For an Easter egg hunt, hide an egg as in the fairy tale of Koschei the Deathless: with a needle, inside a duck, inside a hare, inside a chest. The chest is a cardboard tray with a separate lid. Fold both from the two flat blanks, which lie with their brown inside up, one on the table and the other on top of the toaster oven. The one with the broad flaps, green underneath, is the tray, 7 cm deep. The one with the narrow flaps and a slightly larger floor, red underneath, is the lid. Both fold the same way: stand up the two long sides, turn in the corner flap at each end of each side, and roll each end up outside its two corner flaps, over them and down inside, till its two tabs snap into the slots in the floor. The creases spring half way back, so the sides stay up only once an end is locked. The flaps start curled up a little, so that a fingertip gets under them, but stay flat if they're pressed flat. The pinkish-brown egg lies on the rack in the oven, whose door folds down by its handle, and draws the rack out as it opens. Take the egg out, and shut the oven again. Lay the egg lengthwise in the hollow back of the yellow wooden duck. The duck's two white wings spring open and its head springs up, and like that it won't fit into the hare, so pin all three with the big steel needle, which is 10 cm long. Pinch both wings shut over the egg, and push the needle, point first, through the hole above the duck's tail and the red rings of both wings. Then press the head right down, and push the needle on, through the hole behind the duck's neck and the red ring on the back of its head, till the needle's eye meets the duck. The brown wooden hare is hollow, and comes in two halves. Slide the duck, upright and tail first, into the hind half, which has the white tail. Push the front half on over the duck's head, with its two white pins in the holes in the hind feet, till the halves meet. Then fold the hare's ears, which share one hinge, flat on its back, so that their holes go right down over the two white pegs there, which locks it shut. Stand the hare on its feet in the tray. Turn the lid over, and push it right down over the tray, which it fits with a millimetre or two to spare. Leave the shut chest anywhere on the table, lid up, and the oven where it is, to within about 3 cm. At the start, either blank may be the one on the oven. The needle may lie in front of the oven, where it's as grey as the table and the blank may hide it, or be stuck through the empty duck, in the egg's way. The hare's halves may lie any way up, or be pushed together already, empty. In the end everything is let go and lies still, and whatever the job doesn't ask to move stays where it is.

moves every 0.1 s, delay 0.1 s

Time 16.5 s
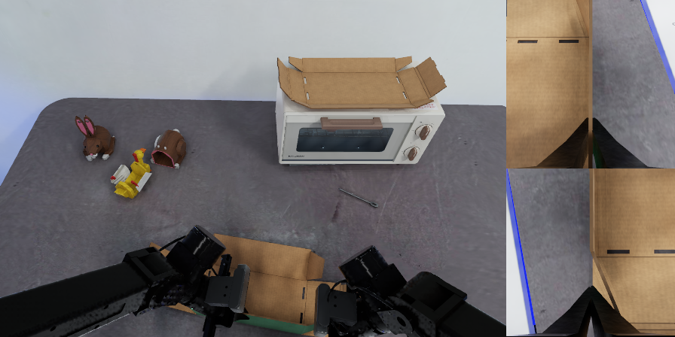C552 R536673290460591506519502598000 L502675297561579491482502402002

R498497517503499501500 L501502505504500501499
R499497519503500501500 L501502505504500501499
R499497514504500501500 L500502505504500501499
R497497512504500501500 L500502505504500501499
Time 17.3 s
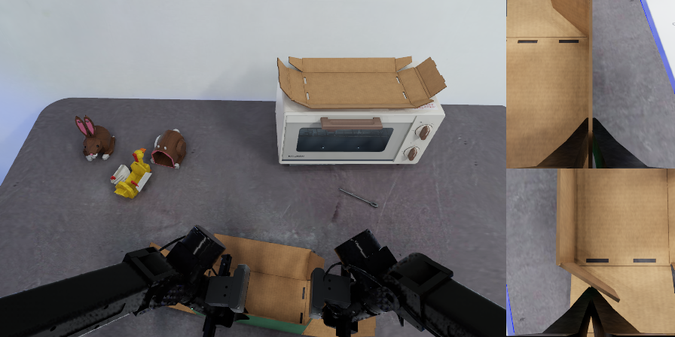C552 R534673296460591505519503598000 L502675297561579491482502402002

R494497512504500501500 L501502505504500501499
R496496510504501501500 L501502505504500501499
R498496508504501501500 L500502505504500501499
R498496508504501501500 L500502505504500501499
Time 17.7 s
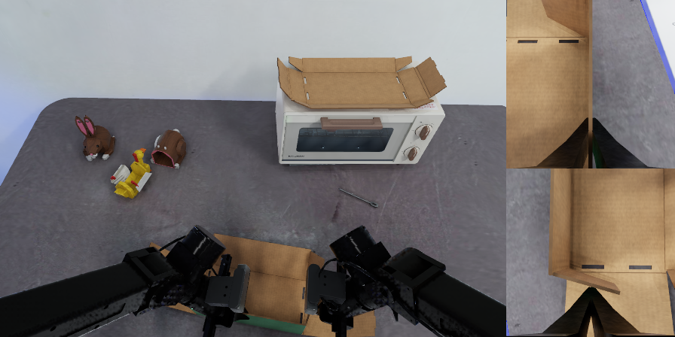C552 R533673297460591505518503598000 L502675297561579491482502402002

R498496508504501501500 L501502505504500501499
R498496508504501501500 L501502505504500501499
R499498505503500501500 L500502505504500501499
R500499503 L500502505504500501499
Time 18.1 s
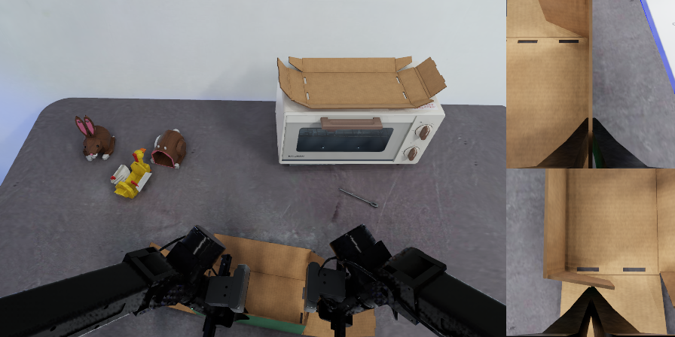C552 R532672298459591507519501598000 L502675297561579491482502402002

L501502505504500501499
L501502505504500501499
L500502505504500501499
L500502505504500501499
L500502505504500501499
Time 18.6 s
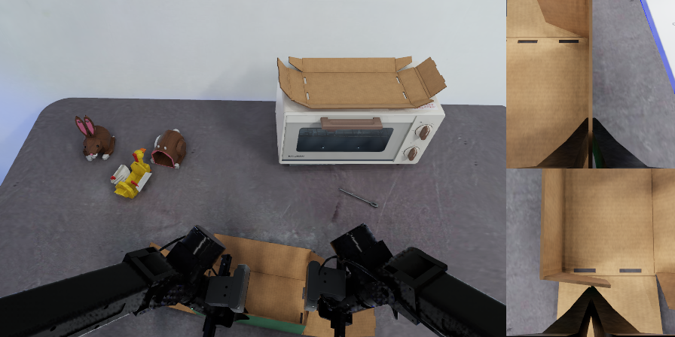C552 R532672299459591508519500598000 L502675297561579491482502402002

L500502505504500501499
R507489505500500502540 L501502505505500501499
R515477511501500504540 L500502505505500501499
R513479508500500503540 L500502505505500501499
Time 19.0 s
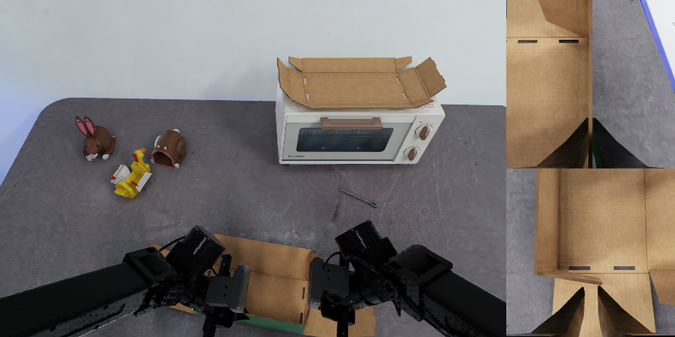C552 R534669301457590510520499598020 L502675296561579491482502402002

R517489508499499504540 L500502505505500501499
R525495513498499505533 L500502505506500501499
R525496514499498506519 L501502505506500501499
R524495514500497507506 L501502505506500501499
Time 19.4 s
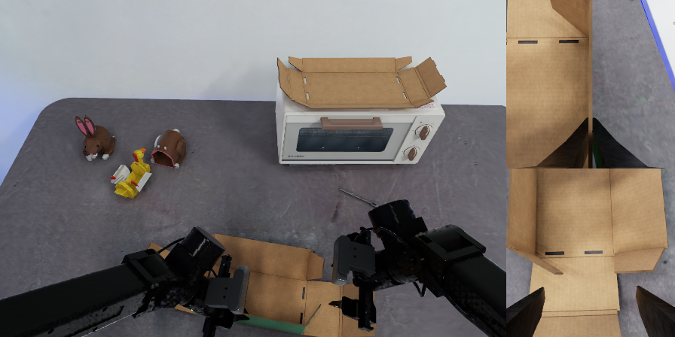C552 R543664308453587512522498598073 L502675296561579492482504402002

R525493515500497507500 L501502505505500500499
R522494514500497507500 L501502504505500500499
R523495512500497508500 L501502505505500501499
R526495512500498509500 L501502505505500501499
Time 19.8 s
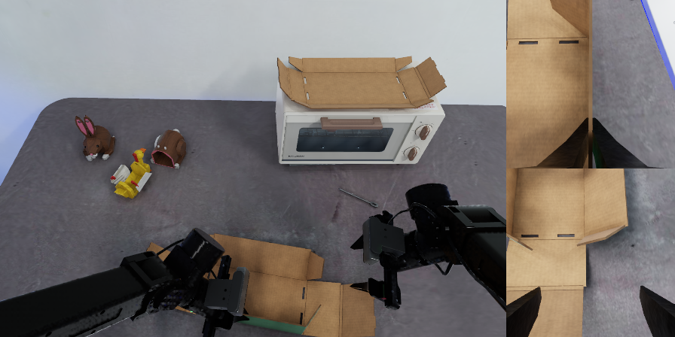C552 R553662316446583513521498598076 L501675296562578493482505402002

R524495510500498509500 L500502505505500501499
R524502501500498512500 L501502505504500501499
R527508494501498516500 L501502505504500501499
R519507491501498513500 L501502505504500501499
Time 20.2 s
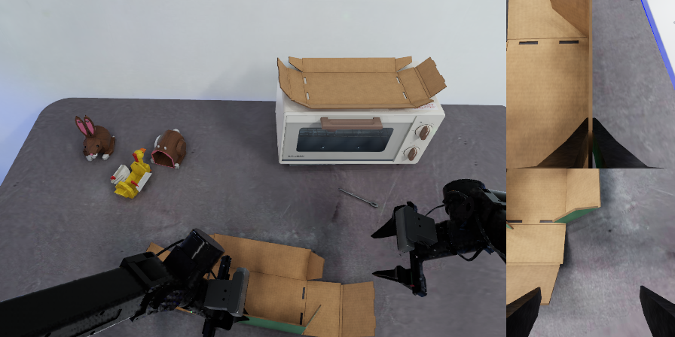C552 R565663321436576515521498598076 L501675296562578493482505402002

R504516493501497512500 L500502506504500501499
R494527496501498512500 L500502505504500501499
R494529497500499510500 L500502505504499501499
R493528500502500509500 L500502505504499501499
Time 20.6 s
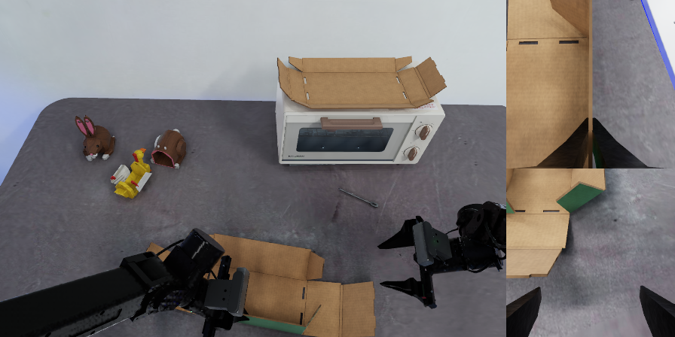C552 R568671319426566515519500598076 L501675296562578493482505402002

R490531501502500510500 L500502506504500501499
R490530500501500509500 L500502506504500501499
R494515500500500506500 L501502505504500501499
R496502500500500503500 L501502505504499501499
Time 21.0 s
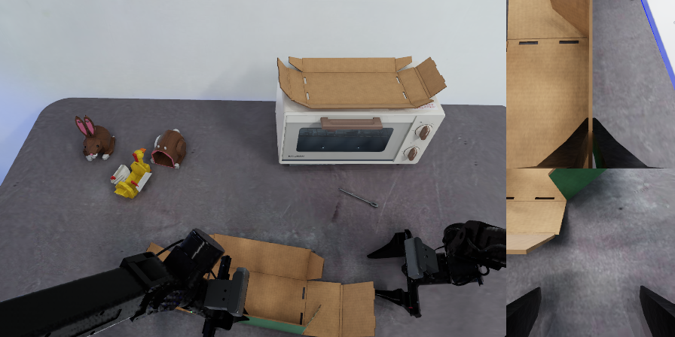C552 R565683319420558516519499598076 L501675296562578493482505402002

R488498500 L500502505504499501499
R480499500 L500502505504500501499
R476500501497500502500 L501502506504500501499
R476500502497501502500 L500502505504500501499
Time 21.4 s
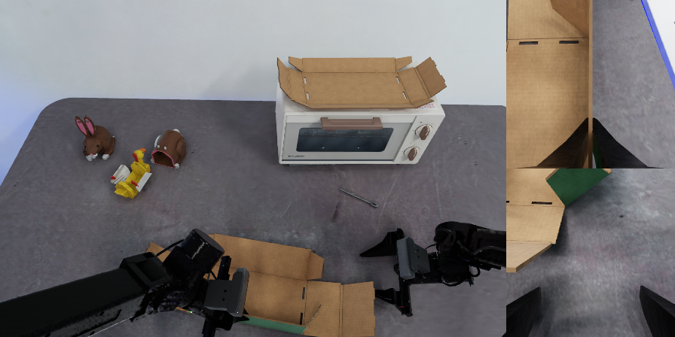C552 R561683321420557517518496598076 L501675296562578493482505402002

R476500502496501502500 L500502505504500501499
R476500502496501502500 L500502506504499501499
R478496501492497500500 L501502506504499501499
R479491501489492497500 L500502505504500501499
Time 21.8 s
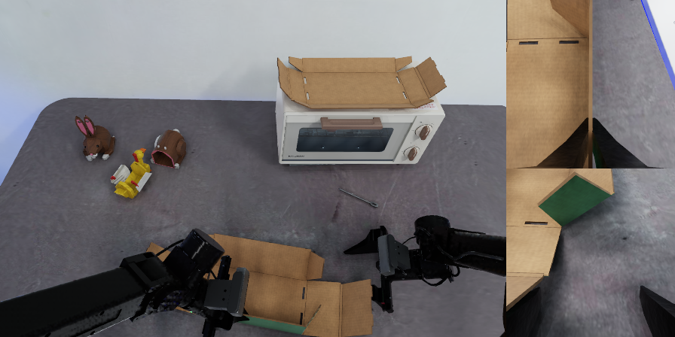C552 R552683323420557515517497599076 L501675296562578493482505402002

R481491498487488493500 L500502505504500501499
R481492494486486492500 L501502506504500501499
R482494493491484491505 L500502505504500501499
R482495493497483489505 L500502505504499501499
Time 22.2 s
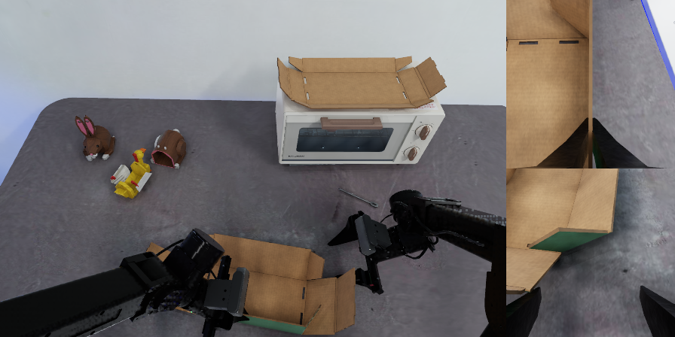C552 R545679325424565498501505600077 L501675296562578493482505402002

R482496494500483489505 L500502505504500501499
R483496494501483489500 L501502506504500501499
R485497493499484488500 L500502505504500501499
R486497492498484487500 L500502505504500501499
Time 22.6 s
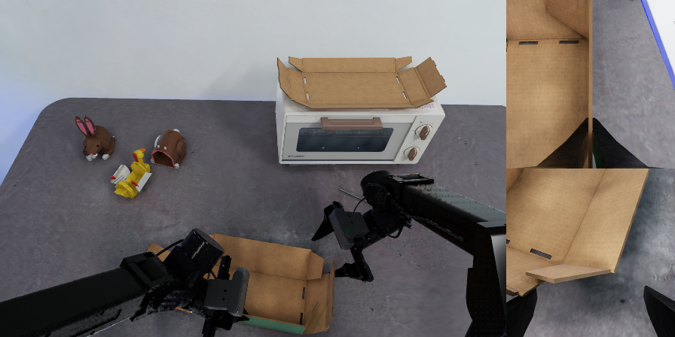C552 R539677326437577486480502598083 L501675296562578493482505402002

R490500487494484488495 L500502505504499501499
R494502481491483489495 L500502506504499501499
R496499476497490495500 L501502505504500501499
R496494473505497500500 L501502505504500501499
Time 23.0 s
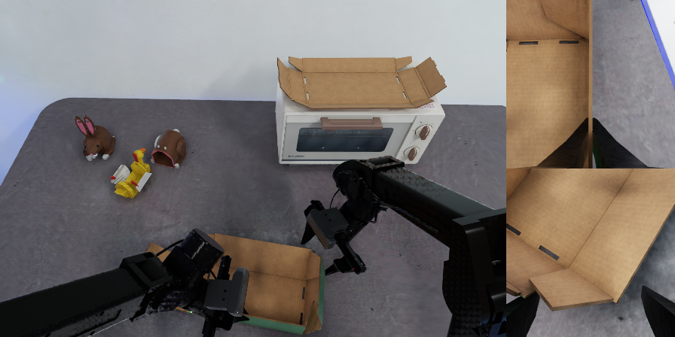C552 R536677324454585474462507592079 L501675296562578493482505402002

R496492478508502502500 L500502506504500501499
R495494480504503502500 L500502506504499502499
R495496480500502501500 L500502506505499502499
R495497484497501501500 L500502507505499501499
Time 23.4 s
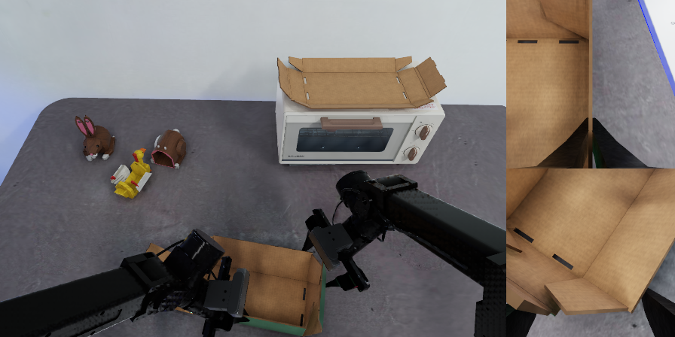C552 R535674319452587486462494592079 L502675296562578492481505402002

R495498484496501501500 L500502507505499501499
R495499483495501502500 L501502508505499501499
R494499481495500502500 L501502508505499501499
R494499481495500502500 L500502508505499501499
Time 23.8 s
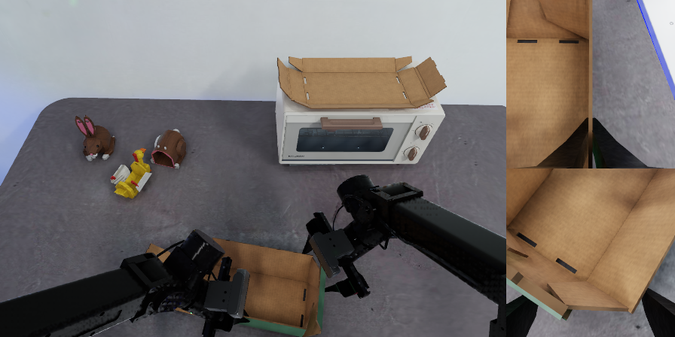C552 R535674317452587489463491593079 L502675295562578492481505402002

R494498481496500502500 L500502508505499501499
R494498482496500502500 L501502507505499501499
R495499485495500501500 L501502507505499501499
R496499488494500501500 L500502508505499501499
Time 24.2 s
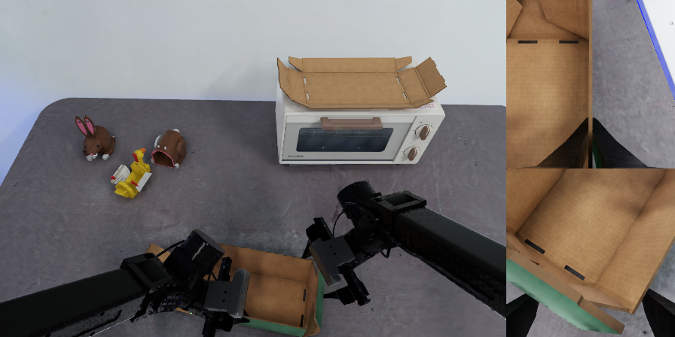C552 R534673314451587491464489593079 L502675295562578492481505402002

R496500489494499501500 L500502508505499501499
R496500489494499501500 L501502508505499501499
R496500489495499501500 L501502507505499501499
R496500488495499501500 L500502508505499501499
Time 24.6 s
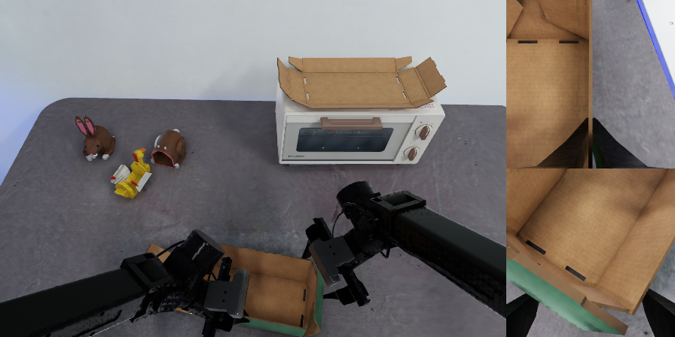C552 R534673314452587490464490593079 L502675295562578492481505402002

R497499490495500502500 L500502508505499501499
R498499493496500502500 L501502508505499501499
R498499496 L501502507504499501499
R499500498 L501502508505499501499
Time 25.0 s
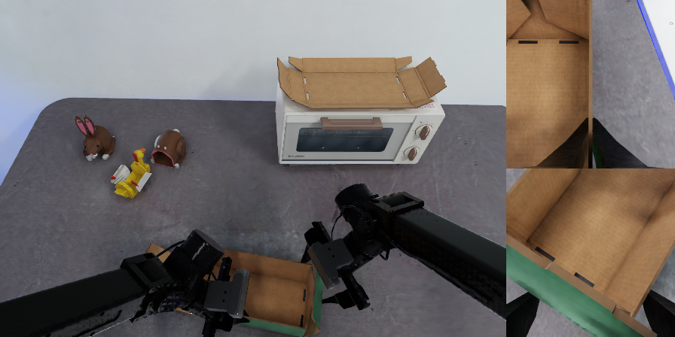C552 R533673311451586487463493593079 L502675295562578492481505402002

L501502507505499501499
L500502508505499501499
L500502508505499501499
R497499498495507502495 L501502508505499501499
R496498497491513503495 L501502507505499501499
